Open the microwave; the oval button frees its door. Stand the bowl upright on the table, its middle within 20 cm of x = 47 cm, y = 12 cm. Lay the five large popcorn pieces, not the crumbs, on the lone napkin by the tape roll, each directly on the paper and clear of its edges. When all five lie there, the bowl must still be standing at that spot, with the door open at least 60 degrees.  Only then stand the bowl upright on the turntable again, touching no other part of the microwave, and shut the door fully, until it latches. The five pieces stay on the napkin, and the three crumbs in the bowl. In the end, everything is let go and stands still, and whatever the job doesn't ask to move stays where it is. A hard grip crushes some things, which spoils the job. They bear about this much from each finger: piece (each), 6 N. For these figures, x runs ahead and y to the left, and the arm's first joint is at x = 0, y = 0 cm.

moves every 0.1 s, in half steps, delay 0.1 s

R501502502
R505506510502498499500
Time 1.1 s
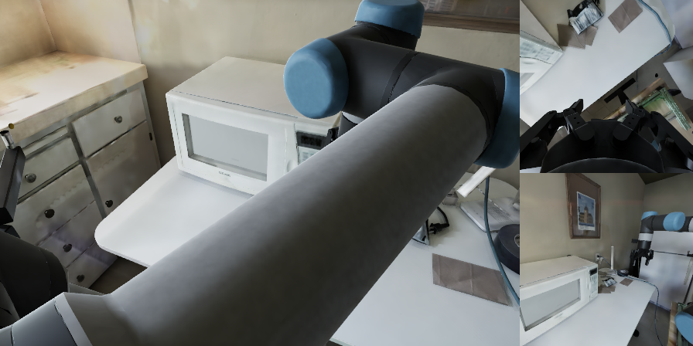C537 R540596361501600504545503411085

R512512522504494499500
R521522540507492498500
R529534557509488497500
R534546573511484497500
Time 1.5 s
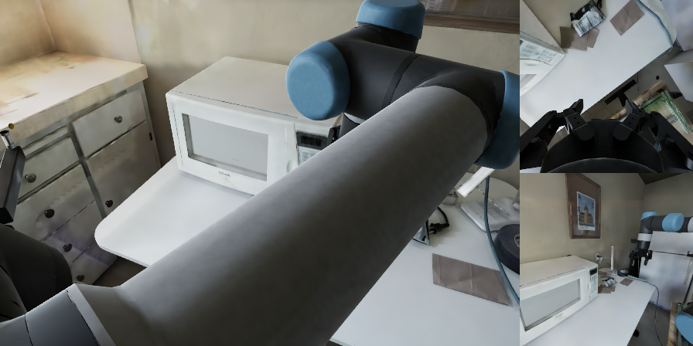C537 R542596363502600506546504411085

R540558588514480496500
R542568601518476495500
R545578612521472494500
R545586620521468492500
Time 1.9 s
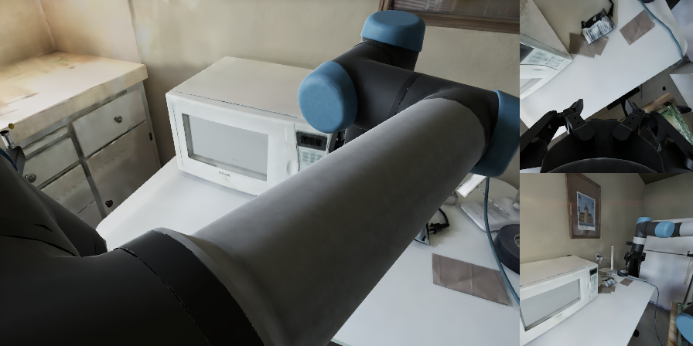C537 R547602373504599512553508416085

R543594626524466491500
R538602629524464489500
R534608629527462487500
R525612629527460485500
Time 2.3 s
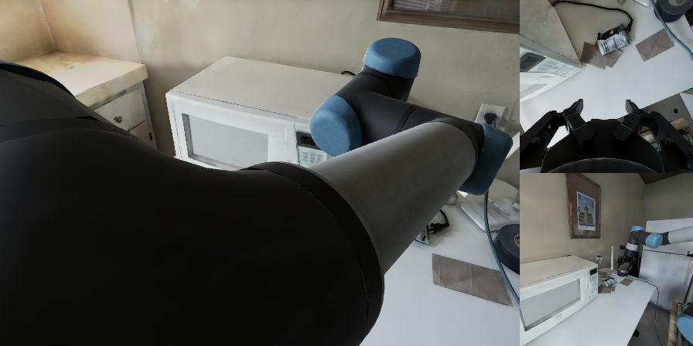C537 R553612389506597523564514425085

R516616626530458484500
R507618621530456484500
R497620614531456482500
R489618605531456482500
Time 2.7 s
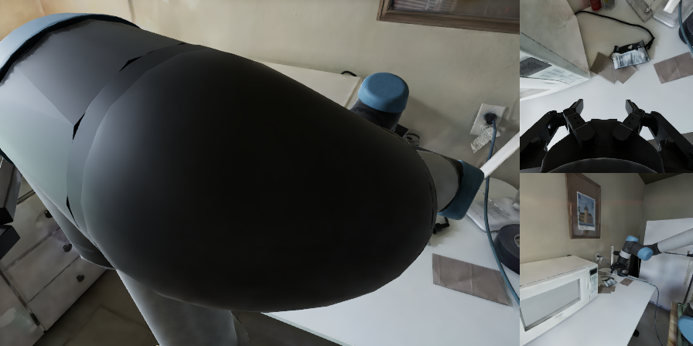C537 R556625404507593536577518439085

R479616596529456480500
R470612585529456480500
R461608574529456480500
R452602563527458479500
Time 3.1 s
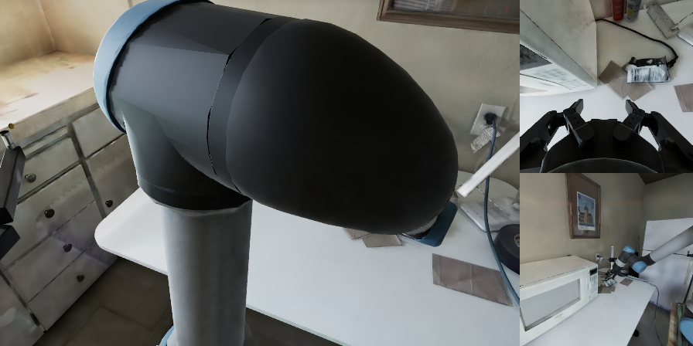C537 R555638417507587549588517456085

R446596553527458479500
R441588543527460479500
R438582531525462478500
R437574522525464480500
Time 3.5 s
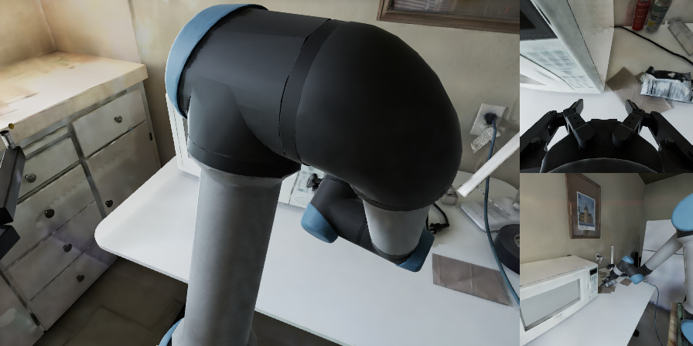C537 R550649424506579560596513474085

R437564514523468480500
R439556508520470481500
R443548503517474484500
R446542500515478486500
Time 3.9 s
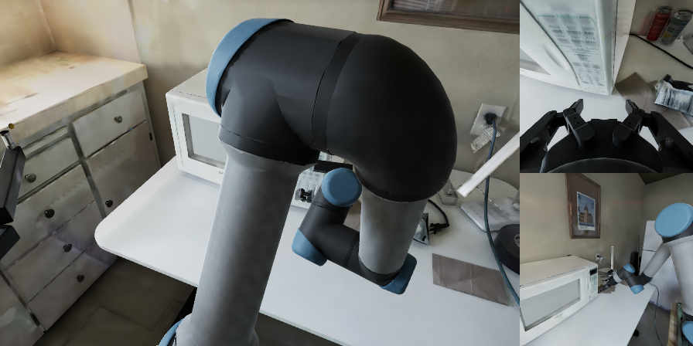C537 R543657427503572569599506488085

R453534496512480489500
R459528496509484490500
R470522495506488494500
R478516495503492497500
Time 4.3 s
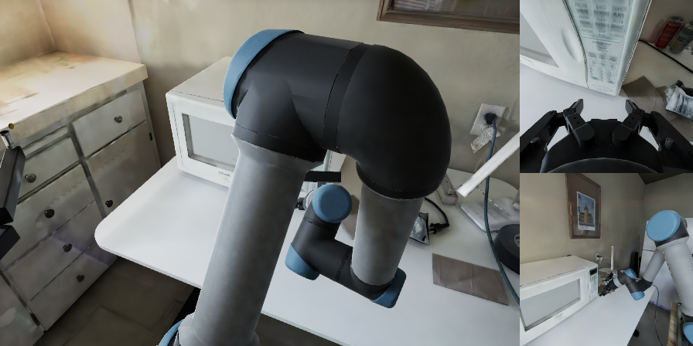C537 R538660427502568573600501497085

R485512495
R489510495
R493508496
R493506496
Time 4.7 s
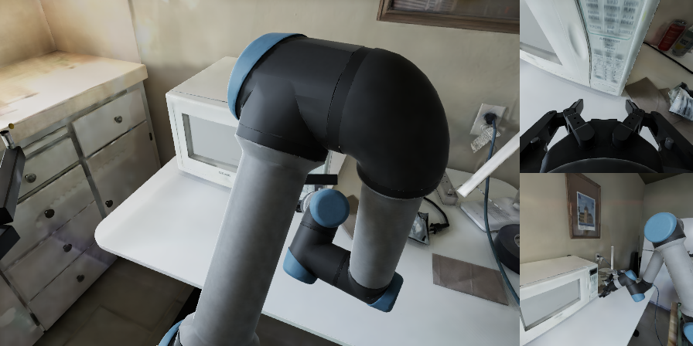C537 R537661427501567574600500499085

R495506496
R497504497
hold
hold
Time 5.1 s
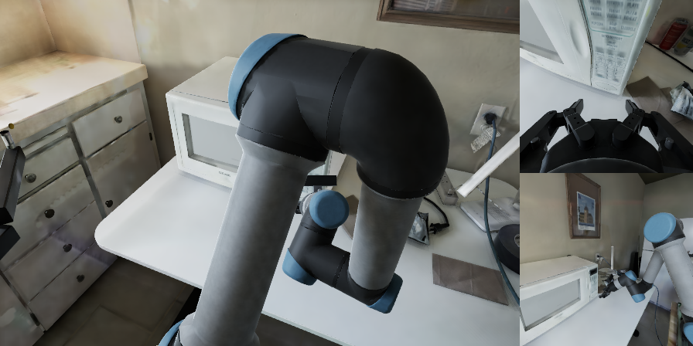C537 R536662427500567574600500500085

hold
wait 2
R500508508501500498460
R499516516501500498460
R499524525502500499460
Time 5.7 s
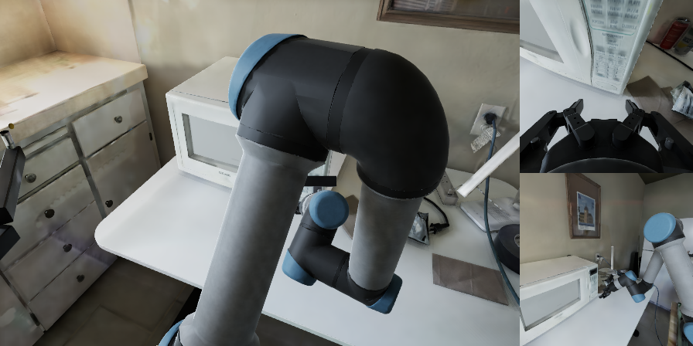C537 R536662427500567574600500500085

R499528529
R499528531502500501460
R499528529500500500460
R500526527500498500460
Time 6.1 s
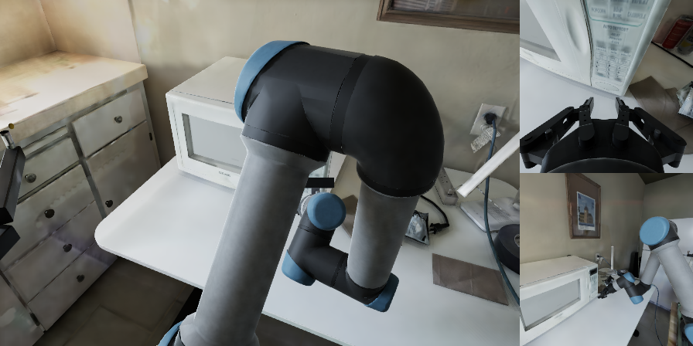C537 R535666430500567574600500500045

R501522525500498500460
R499520523500500500462
R500518521500500500476
R500514519501500498490
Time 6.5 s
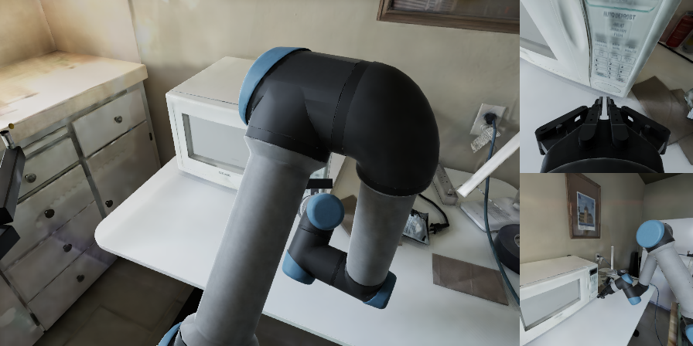C537 R535669432499567574600500501008

R502510520501500498495
R503506518
R505504518
R505502516
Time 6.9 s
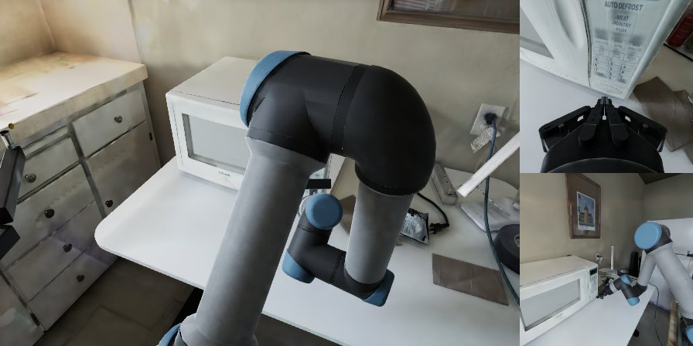C537 R535670434499567574600500501002

R505502516
R506502514
R506502514
R504500514
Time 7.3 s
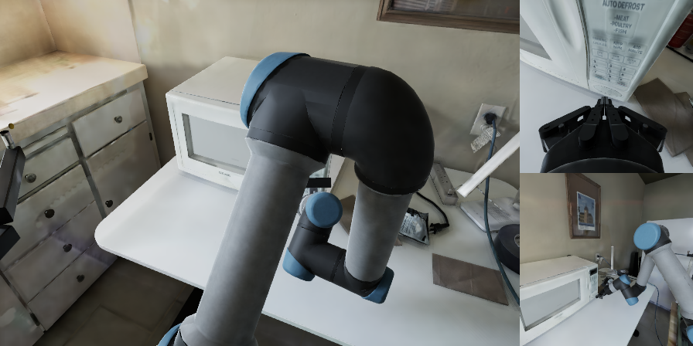C537 R535671436499567574600500501002

R505500512
R505500512
R505500510
R505500510
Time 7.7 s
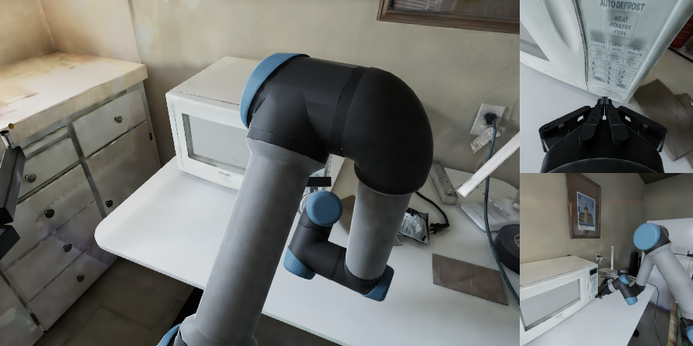C537 R536671437499567574600500501002

R503500509
R503502509
R503502509
R503502511
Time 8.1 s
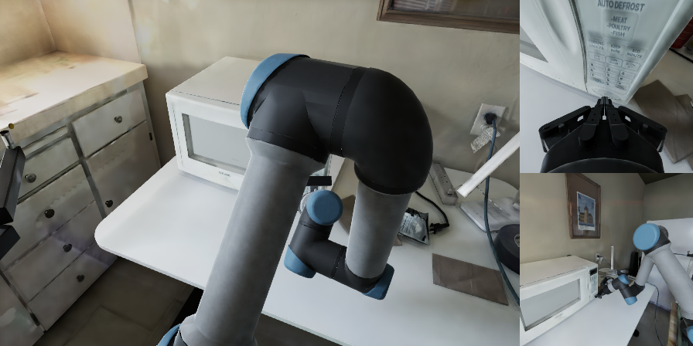C537 R536671438499567574600500501002

R503502511
R503500511
R503500509
R502500507
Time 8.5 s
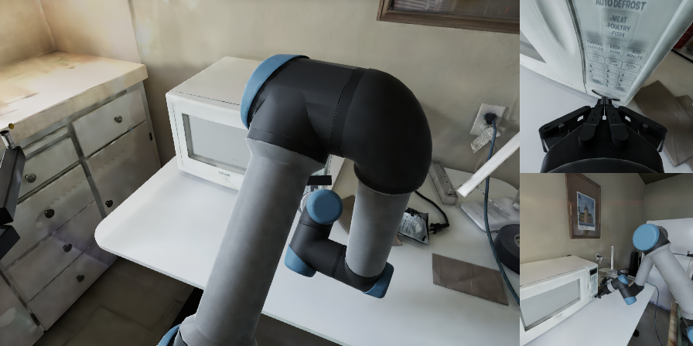C537 R536671439499567574600500501002

R503500505
hold
hold
hold
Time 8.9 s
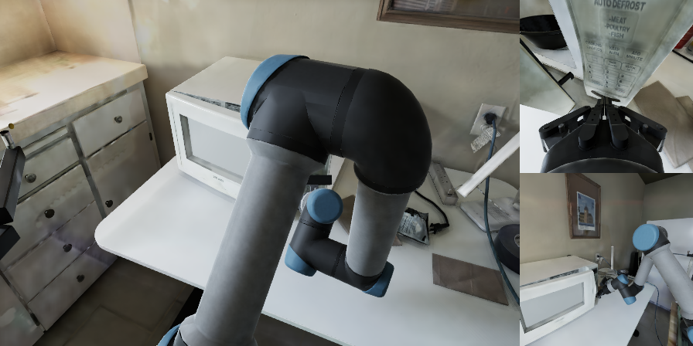C537 R536671439499567574600500501002

hold
hold
hold
hold
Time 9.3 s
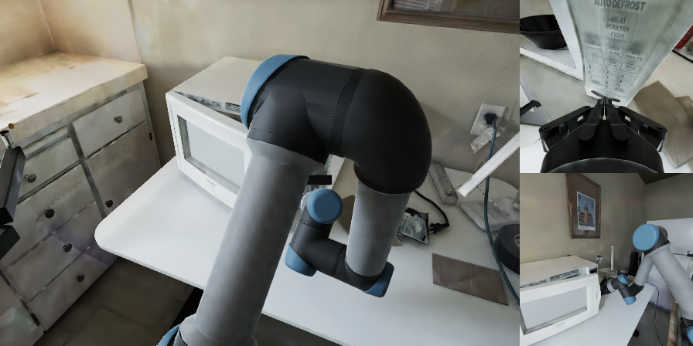C537 R536671439499567574600500501002

hold
hold
hold
hold
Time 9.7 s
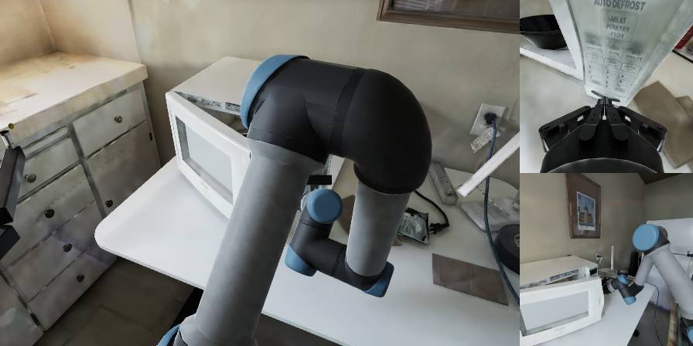C537 R536671439499567574600500501002

hold
hold
hold
hold
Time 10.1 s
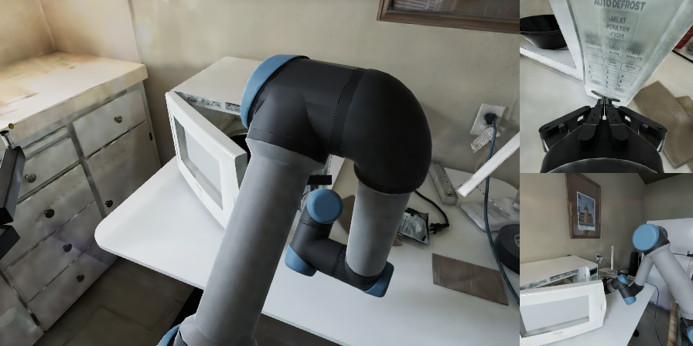C537 R536671439499567574600500501002

hold
hold
hold
hold
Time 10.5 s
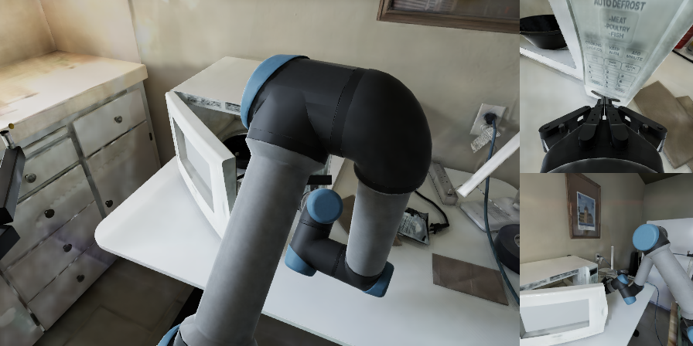C537 R536671439499567574600500501002

hold
hold
hold
hold
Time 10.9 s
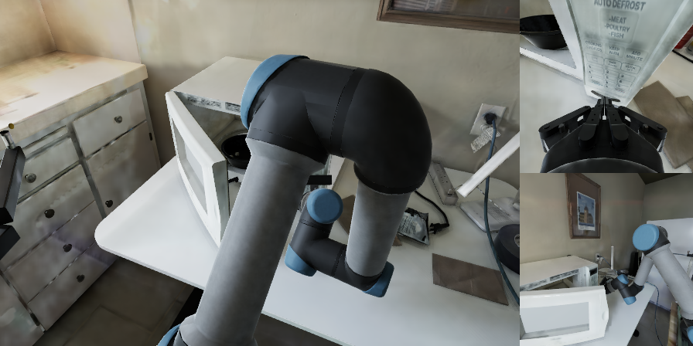C537 R536671439499567574600500501002

hold
hold
hold
hold
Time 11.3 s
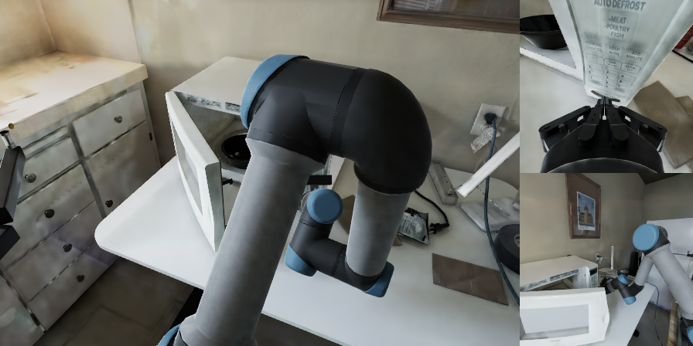C537 R536671439499567574600500501002

hold
hold
hold
hold
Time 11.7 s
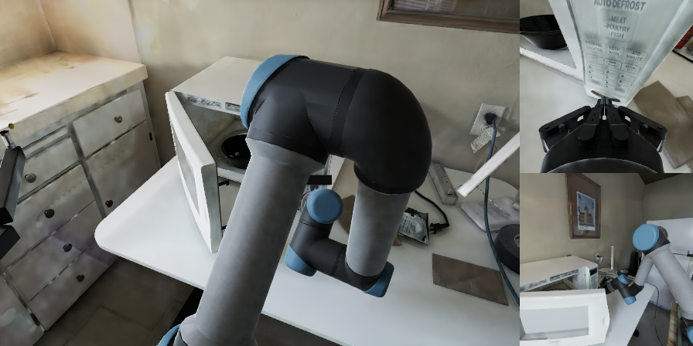C537 R536671439499567574600500501002

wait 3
R493460475
R482420449
R451388447490510505499
R424366456480518511499
R399360467469526513499
R416390481474524511499
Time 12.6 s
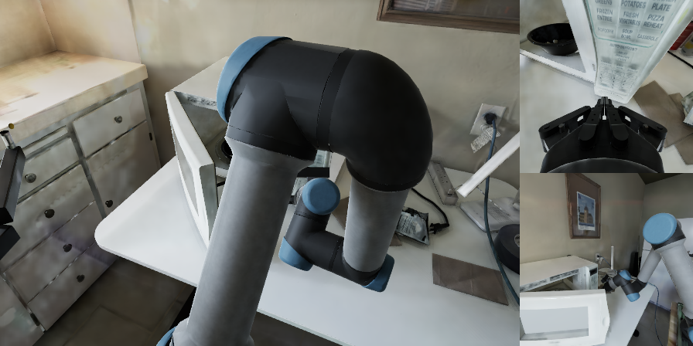C537 R533663435500569572600501499002

R407388484469526512499
R400382486469528513499
R388372489464532516499
R411394491471526512499
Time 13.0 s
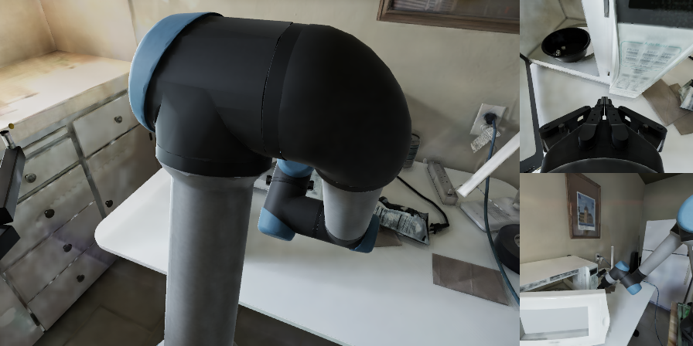C537 R520648432503580560599507487002

R405388490469528512499
R399380490467528513499
R388370489464532514499
R411392491471526512499
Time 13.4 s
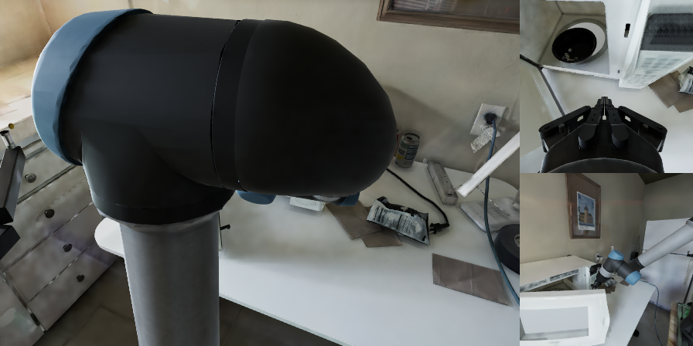C537 R508635431504588548596510474002

R403386489469526512499
R399380490467528513499
R386368490464532516499
R409392491471526512499
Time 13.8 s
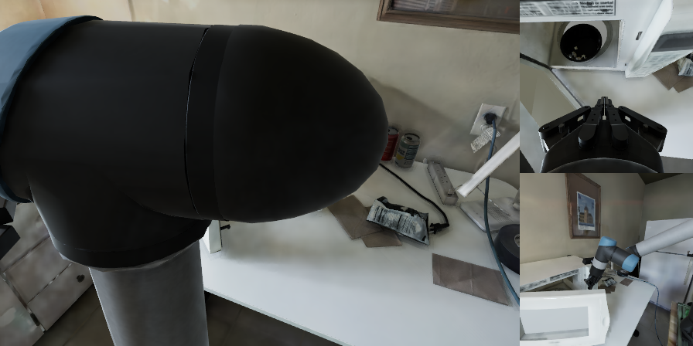C537 R496623430503594534592511462002

R423418491481524509499
R439448494490524505499
R447470496494524505499
R451484497499526504499
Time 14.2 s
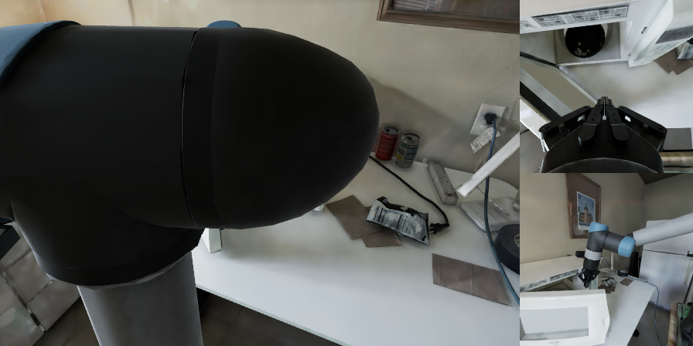C537 R485613429502597524586510451002

R456490499499524504499
R456494499499524504499
R456494499499524504499
R454496499499526504499
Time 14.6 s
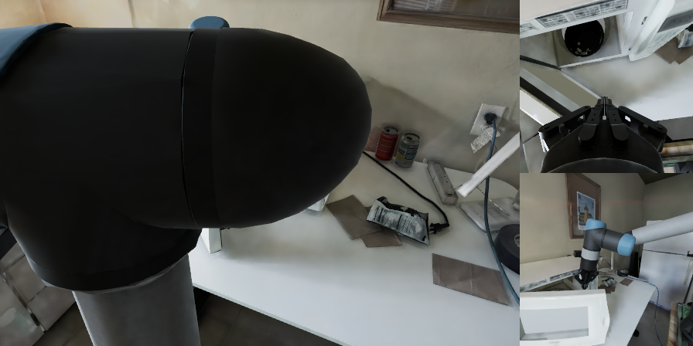C537 R480611428503597523582511443002

R454496501499526504499
R458496500501524502499
R458496500501524502499
R456496499501524502499
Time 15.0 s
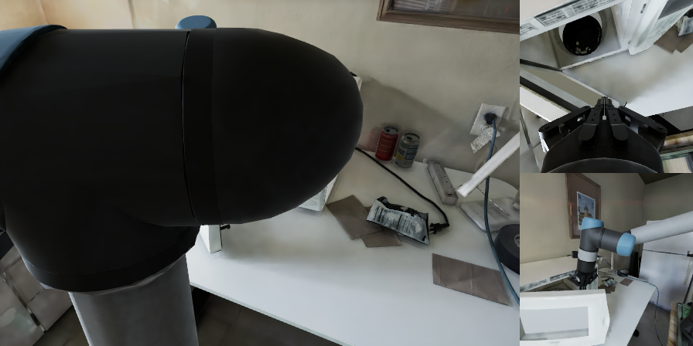C537 R474611428503598522574512434002

R454496499499526502499
R452496500499526504499
R458496500499524504499
R456496499499524504499
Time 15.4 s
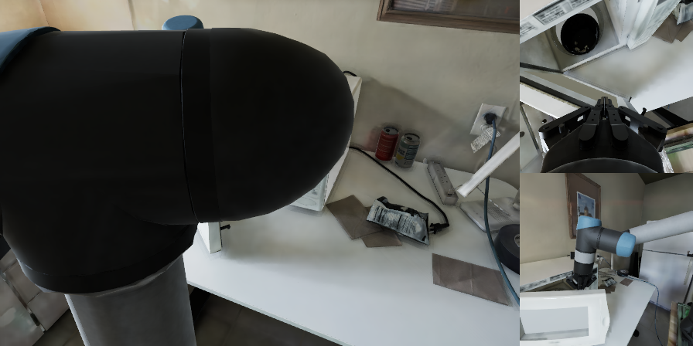C537 R469611427504598521567513427002

R456496499501524504499
R454496501501526504499
R452496500501526504499
R458496500499524502499
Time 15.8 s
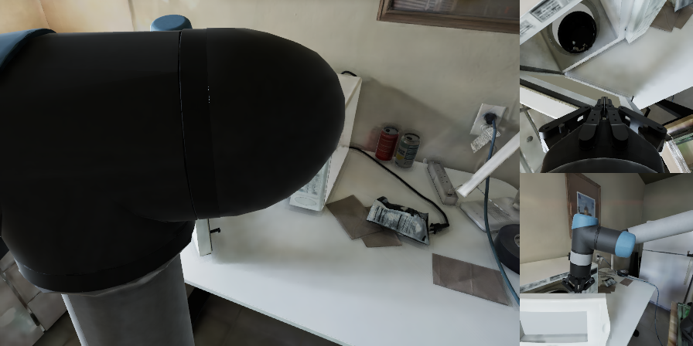C537 R463611427504598520559514421002

R456496499499524502499
R456496499499524502499
R454496501499526502499
R452496500501526504499
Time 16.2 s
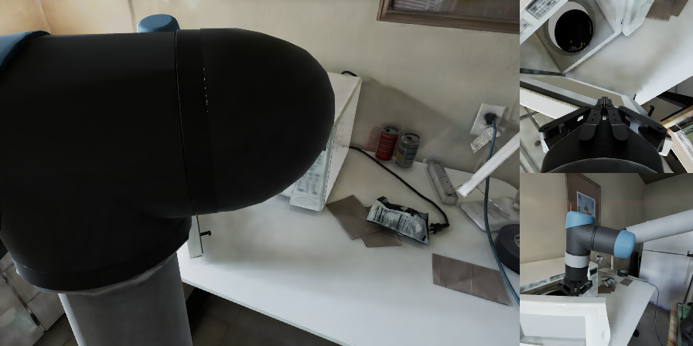C537 R458611427505598519551514415002

R456496499501524504499
R456496499501524504499
R456496499499524504499
R454496501499526504499
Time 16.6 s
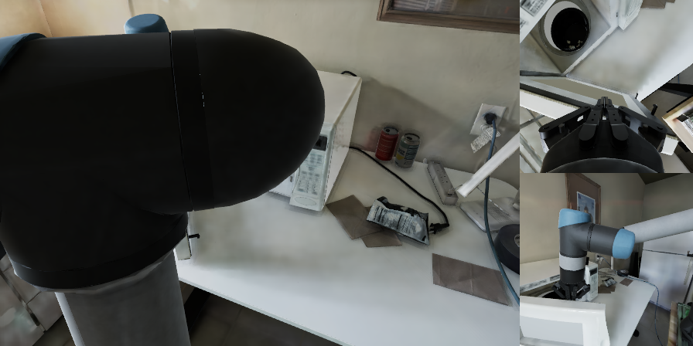C537 R453611426505598518541515410002

R452498500499526504499
R456498499499524502499
R456498499501524502499
R456496499501524502499
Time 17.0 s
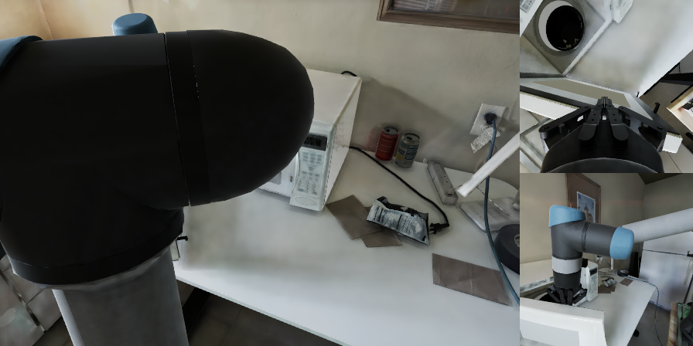C537 R447611426506598517532514406002

R454496501501526502499
R452496500501526504499
R456496499499524504499
R500460500499518502533
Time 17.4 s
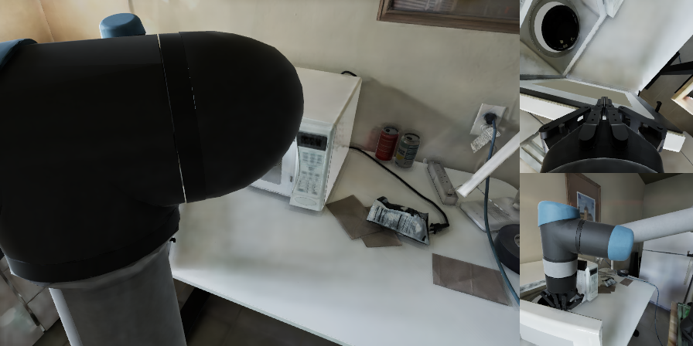C537 R443611426506598517523515404002

R542422500499512502533
R547426502500506500533
R543436503502504501533
R529456502502502501523
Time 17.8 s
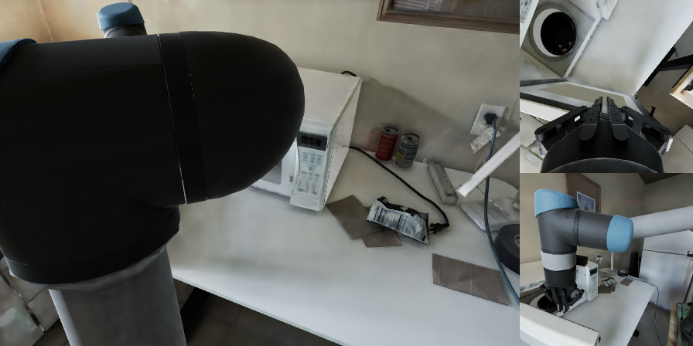C537 R443606425507599515516514402019

R516472503502502501508
R510480503
R506484502
R504488501
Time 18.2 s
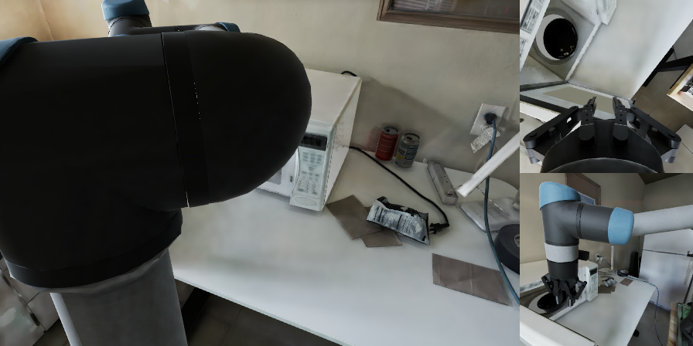C537 R446603425507599515515514402034

R502490501
R500496500
hold
hold
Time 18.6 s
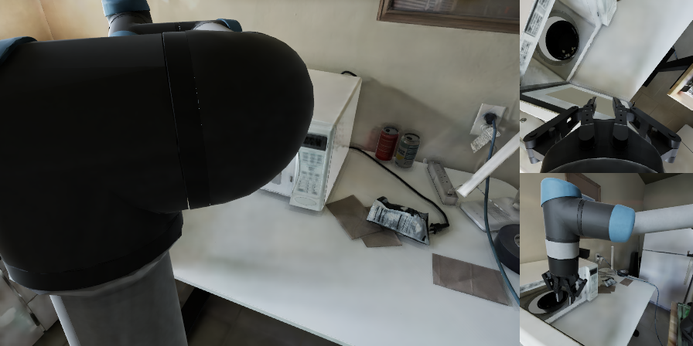C537 R446601426507599516515515402034

hold
hold
hold
hold
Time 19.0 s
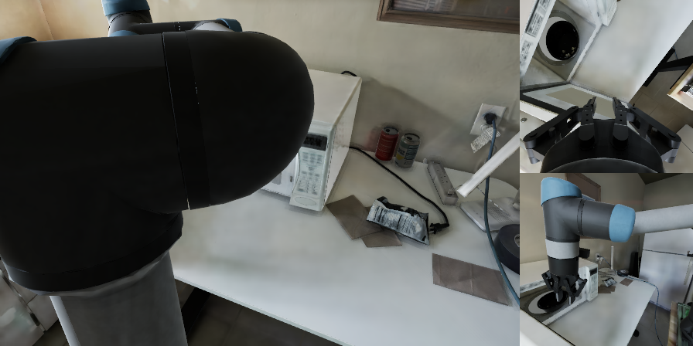C537 R446601426507599516515515402034

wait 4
R502508507
R508522528504502501500
R520544556510508503500
R537570591515512505500
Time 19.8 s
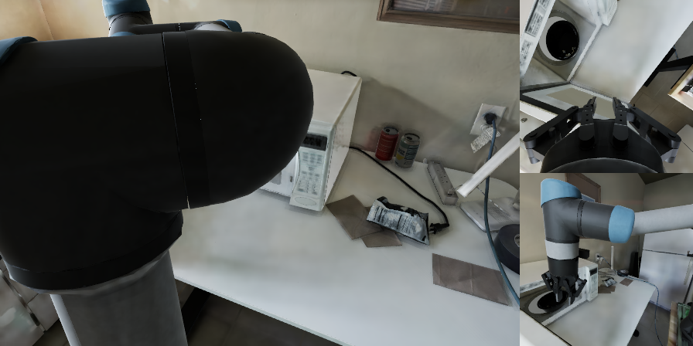C537 R446602427506598516515515402034

R557596622522518505500
R577620645527524506500
R596638659532528506500
R613650662534530506500
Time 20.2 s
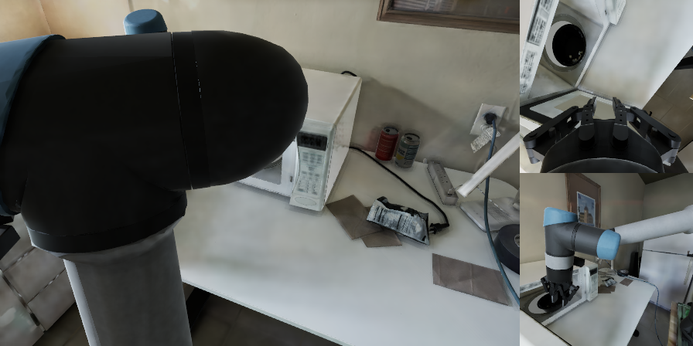C537 R452612440506597524508524403034

R628656656536532507500
R636658644536532507500
R639652626534530504500
R635640604532528504500
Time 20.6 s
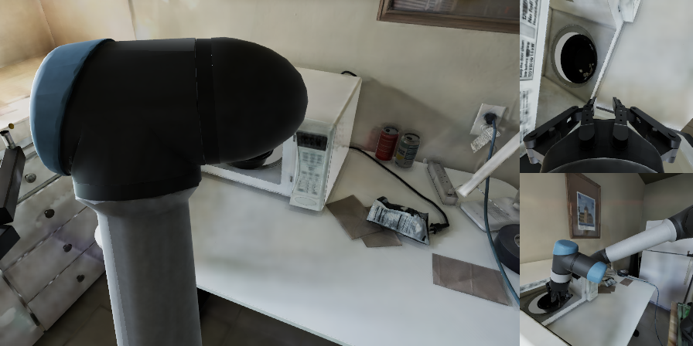C537 R465630459507592538495538408034

R625624582529526502500
R607602562524522503500
R583576542518516501500
R555550525512510502500
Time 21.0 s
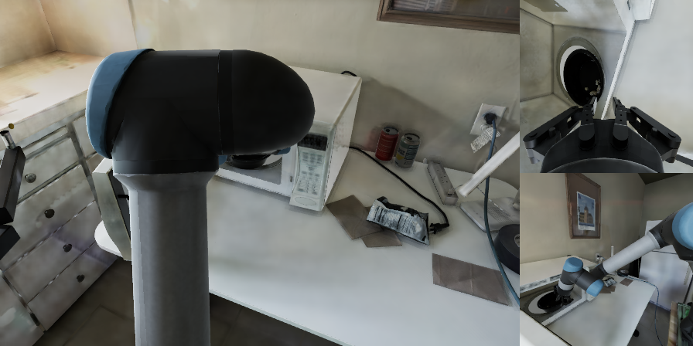C537 R480645470510587548485549414034

R536530513506506500500
R521518506
R513510504
R508508502
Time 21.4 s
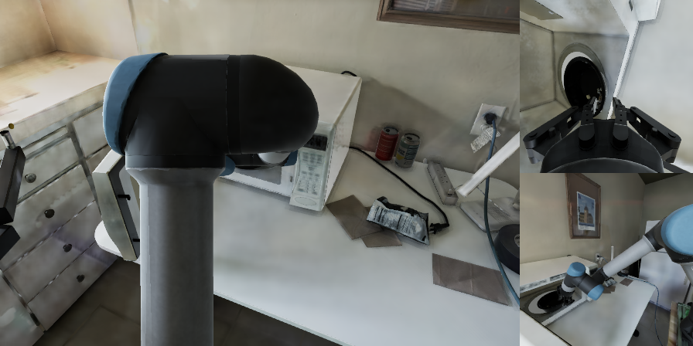C537 R484649472511585551482552417034

R508506500
R506504500
R504502501
hold
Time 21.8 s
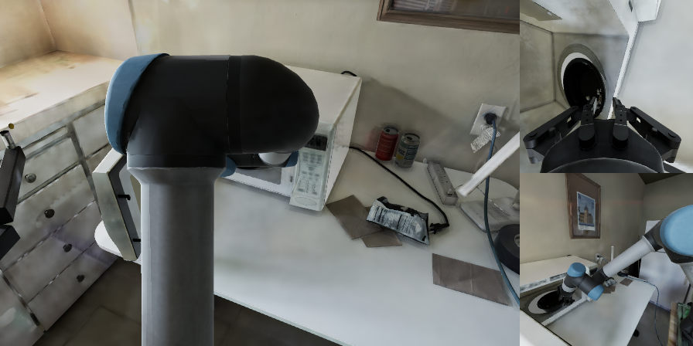C537 R485650472511585551482552417034

hold
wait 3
R500508506
R502518513
R505528518
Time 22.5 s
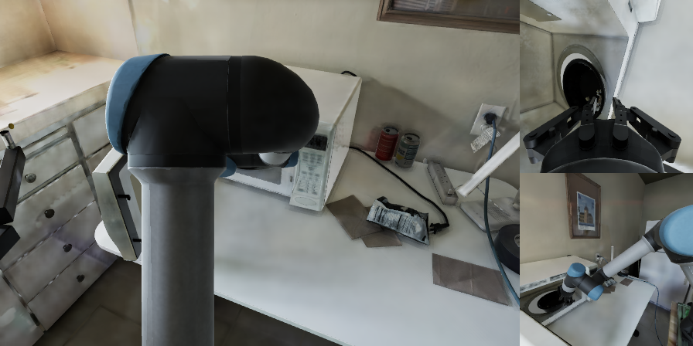C537 R486650472511585551482552417034

R506534523
R507538525
R507538525
R507536525
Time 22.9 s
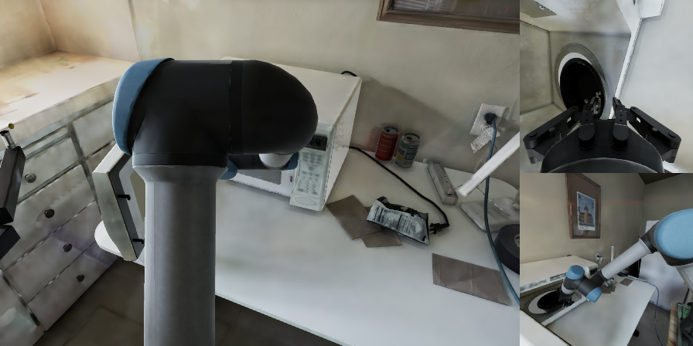C537 R486655475512585551481552417034

R506532521
R504522516
R501514511
R500506506500500500466
